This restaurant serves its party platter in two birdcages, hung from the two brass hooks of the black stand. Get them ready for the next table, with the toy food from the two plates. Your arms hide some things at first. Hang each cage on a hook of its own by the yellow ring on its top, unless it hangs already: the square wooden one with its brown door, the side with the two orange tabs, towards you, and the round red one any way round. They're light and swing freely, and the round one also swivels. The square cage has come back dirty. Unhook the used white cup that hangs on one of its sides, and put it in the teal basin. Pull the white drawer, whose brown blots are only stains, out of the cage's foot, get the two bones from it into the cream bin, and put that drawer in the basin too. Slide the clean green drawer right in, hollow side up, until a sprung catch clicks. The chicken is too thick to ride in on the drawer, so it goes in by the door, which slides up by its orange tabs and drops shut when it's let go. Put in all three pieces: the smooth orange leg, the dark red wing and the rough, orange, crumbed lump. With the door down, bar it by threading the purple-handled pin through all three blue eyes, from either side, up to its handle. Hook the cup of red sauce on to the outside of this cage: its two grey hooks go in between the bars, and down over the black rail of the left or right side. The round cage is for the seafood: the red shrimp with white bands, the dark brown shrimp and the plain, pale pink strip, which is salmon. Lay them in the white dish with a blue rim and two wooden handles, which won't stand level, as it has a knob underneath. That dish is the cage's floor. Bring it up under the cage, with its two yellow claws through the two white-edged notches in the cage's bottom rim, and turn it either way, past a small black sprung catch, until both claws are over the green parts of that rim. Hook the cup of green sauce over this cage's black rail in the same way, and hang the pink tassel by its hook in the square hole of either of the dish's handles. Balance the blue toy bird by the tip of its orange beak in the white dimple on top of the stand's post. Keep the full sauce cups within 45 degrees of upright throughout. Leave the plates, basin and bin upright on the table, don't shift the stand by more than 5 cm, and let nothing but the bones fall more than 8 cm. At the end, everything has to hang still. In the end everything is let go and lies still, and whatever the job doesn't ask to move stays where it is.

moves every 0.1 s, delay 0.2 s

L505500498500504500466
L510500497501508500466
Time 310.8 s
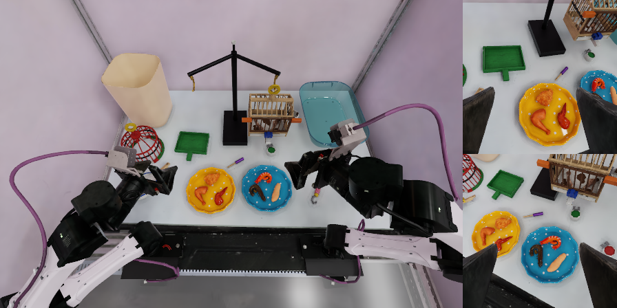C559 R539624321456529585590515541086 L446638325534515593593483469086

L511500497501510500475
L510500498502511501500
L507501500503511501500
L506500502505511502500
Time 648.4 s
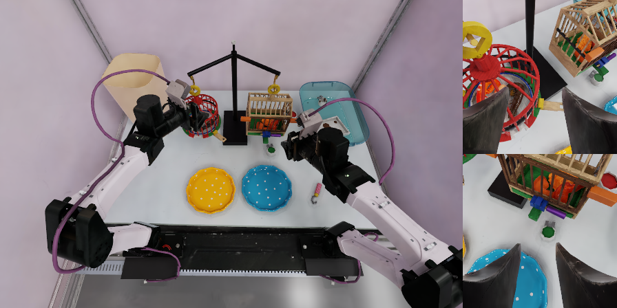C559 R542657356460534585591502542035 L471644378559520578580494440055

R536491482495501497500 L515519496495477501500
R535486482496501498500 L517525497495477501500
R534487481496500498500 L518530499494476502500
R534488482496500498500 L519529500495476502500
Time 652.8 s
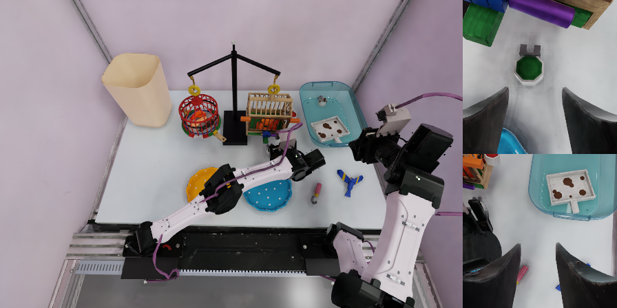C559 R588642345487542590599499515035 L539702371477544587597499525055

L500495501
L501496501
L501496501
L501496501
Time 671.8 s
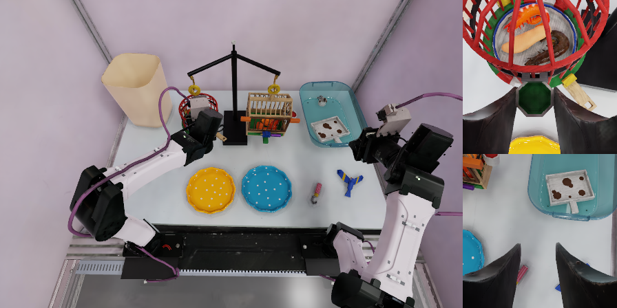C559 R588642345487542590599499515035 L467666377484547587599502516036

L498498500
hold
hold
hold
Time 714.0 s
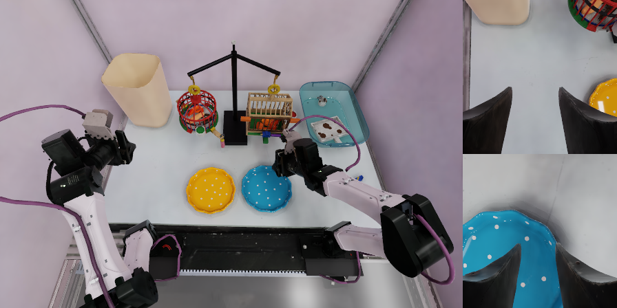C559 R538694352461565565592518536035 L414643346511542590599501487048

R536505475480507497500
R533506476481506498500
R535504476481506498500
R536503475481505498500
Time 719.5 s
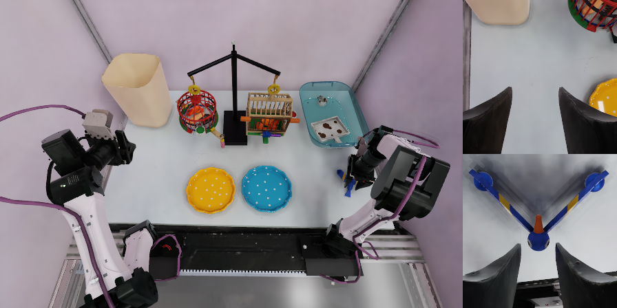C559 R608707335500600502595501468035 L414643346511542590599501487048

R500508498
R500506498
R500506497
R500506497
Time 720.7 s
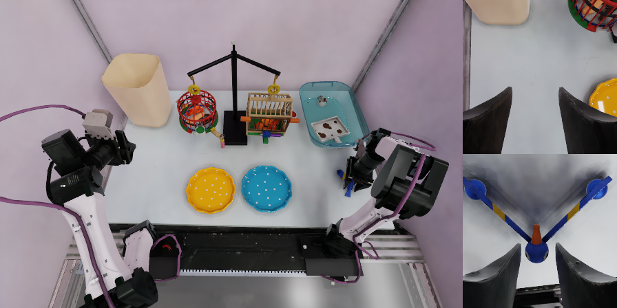C559 R609710334501600502594500467035 L414643346511542590599501487048

R499500499500500500465 L505500501500501497475
R499500499500500500465 L511499501500502494475
R499500499500500500477 L523497502500504489482
R500500500500500500483 L532495503500506486500
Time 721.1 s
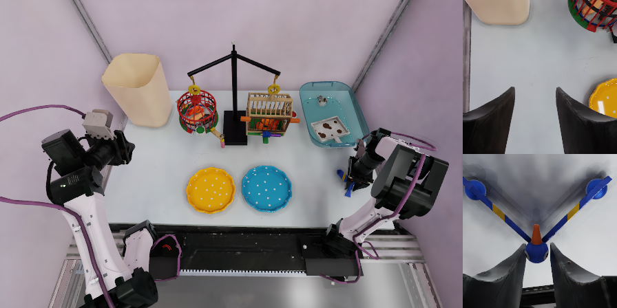C559 R609710334501600501594500466020 L414643346511542590599500487033

R500500500500500500483 L542492504500508483500
R500500500500500500483 L546489504501509482500
L540489504502508484500
L540488504502507484500
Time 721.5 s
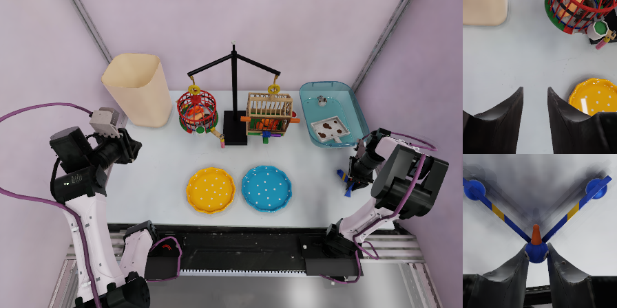C559 R609710334501600501594500466017 L423642346523542588597489480024

L541488504502508484500
L540488504502508485500
R498497497499500501490 L540488504502508485500
R497494495 L540487505502508484500
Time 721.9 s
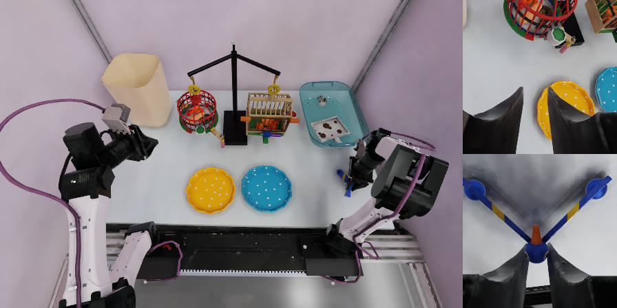C559 R609710334501600501594500466017 L437640347538537585592475470024

R496492494498500501490 L538488505502507485500
R494486494498500502490 L539487506502507484500
R491480494497501503490 L540487507501507484500
R490477495498501503490 L537488507501507484500
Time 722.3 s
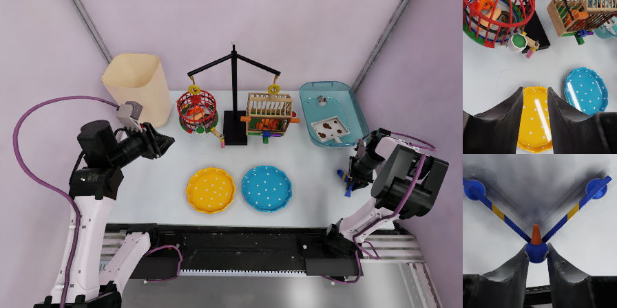C559 R608710334501600501594500466017 L450637347552531579584463459024

R487470502500502504490 L539487507501508484500
R485464508503503505490 L539486507502508483500
R484463511504504505490 L538485506503508484500
R474462513505505508490 L540484505502508483500
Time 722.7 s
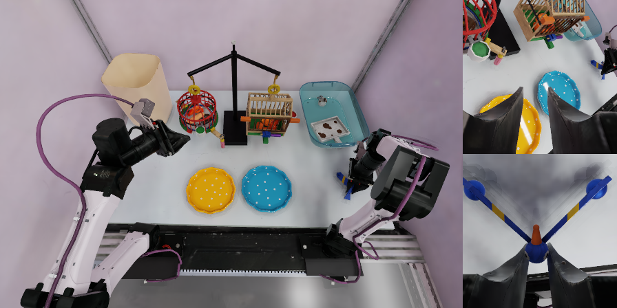C559 R606706331498600496593500464017 L463636347564523573573452451024

R465461513504505510490 L541483505502508483500
R463464513504505511490 L538483505503508484500
R459463514504505512490 L537487505502507485500
R457463514505506513490 L534489504501507486500
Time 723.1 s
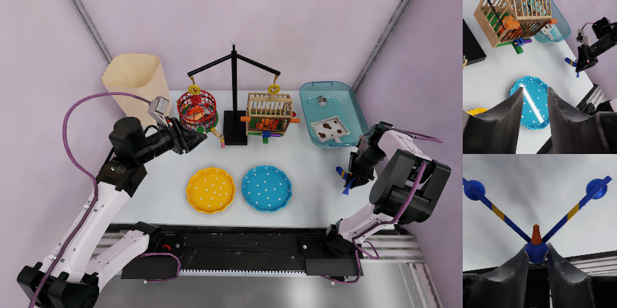C559 R601699333493600498591505460017 L476634347575514564559442444024

R456463514504507513490 L535490503501507486500
R453461515505507514490 L531493503500506488500
R452460515505507515490 L527496503500505490500
R453461514505507515490 L523496503500504491500
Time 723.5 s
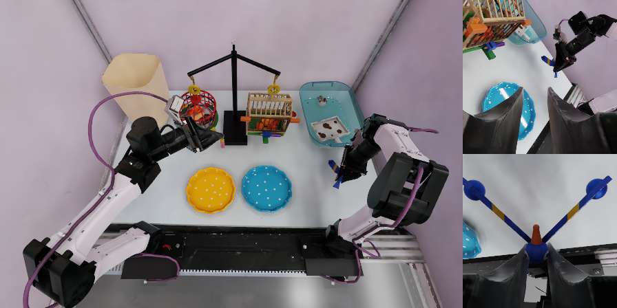C559 R592693336486599499589512456017 L486633347582507557547436440024

R452460514505507515490 L517497503500503493500
R451459515505507515490 L513498503500502495500
R452459515505507515490 L509498503500501496500
R451458515505507516490 L506498502500500497500
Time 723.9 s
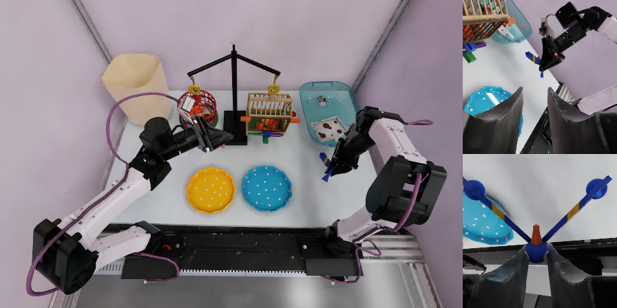C559 R580684340475597503584523450017 L495634347586502550538431439024

R451458514505507516490 L503498502
R452458513505507516490 L501498502
R451457514505506516490 L501498503
R451456514506507516490 L500499503
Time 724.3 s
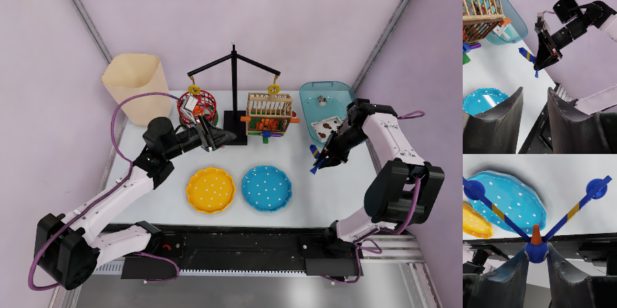C559 R568677344466594506578532446017 L497634347587501549536430438024

R452456514506506516490 L500499503
R451456513506506517490 L500500502
R451454515506506517490
R452454516507506517490
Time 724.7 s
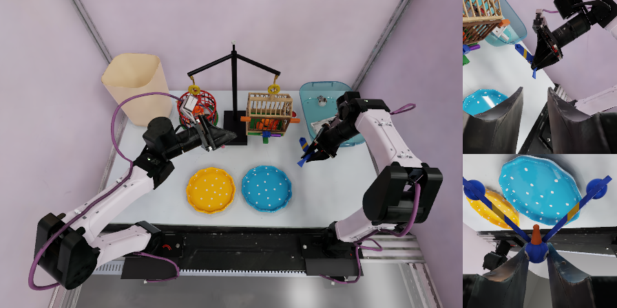C559 R556670347457590509571540442017 L497634348587500549535430438024

R451453517508506517490
R451452517508506518490
R451451517509506518490
R451449517509506518490
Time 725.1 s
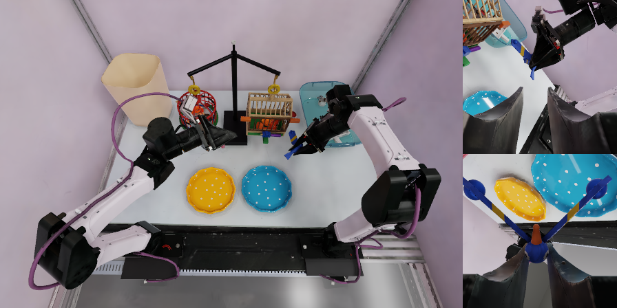C559 R544663350449585513563547438017 L497634348587499550535430438024

R451448516510505518490
R452447515510505518490
R452447513510504518490
R454447511510503518490
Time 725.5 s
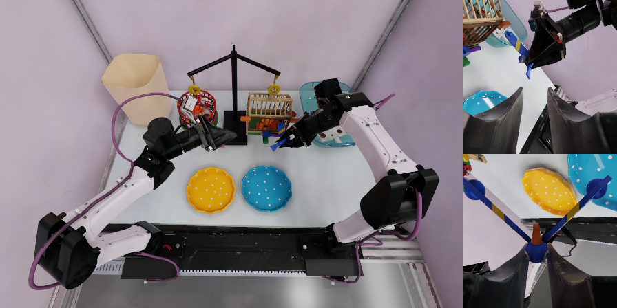C559 R532656353442579518553554435017 L497634348587500550535430438024

R458449509509501517490
R466453507509500515490
R471456505509499513490
R474460504509499512490
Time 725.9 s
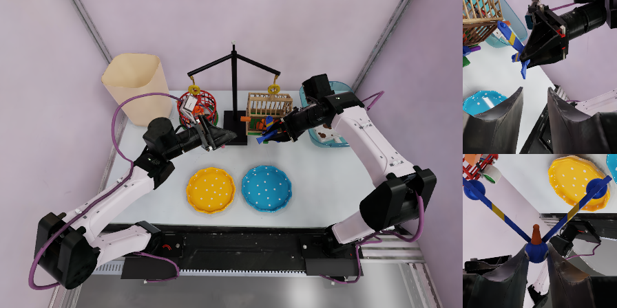C559 R521650356436573523544560434017 L497634348587500550535430438024

R475463502508498511490
R478464501508497510490
R480465501509497509490
R482467501509497509490
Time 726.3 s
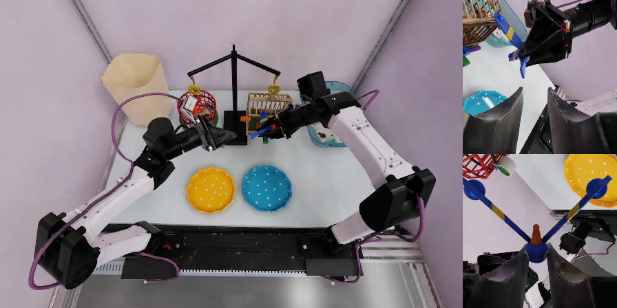C559 R516646357433569525540563433017 L497634348587500550535430438024

R482469501508496508490
R482470500508496508490
R483470500508496508490
R485473500508496507490
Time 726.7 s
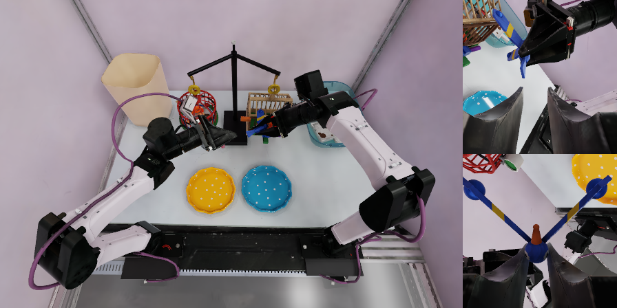C559 R514644357431567526538564433017 L497634348587500550535430438024

R487474500508496507490
R489475500508496506490
R490476500507496506490
R490476500507496506490
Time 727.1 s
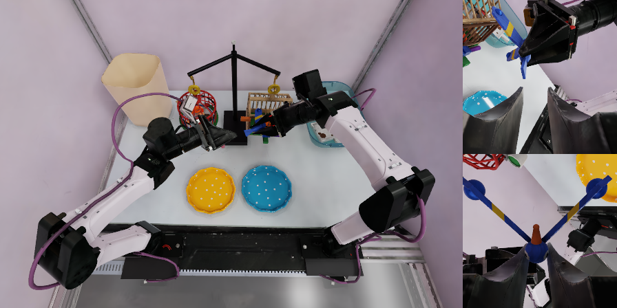C559 R512643357430566527537565434017 L497634348587500550535430438024

R490476500507496506490
R491478499507496505490
R493484499505497504490
R497492498502498502490
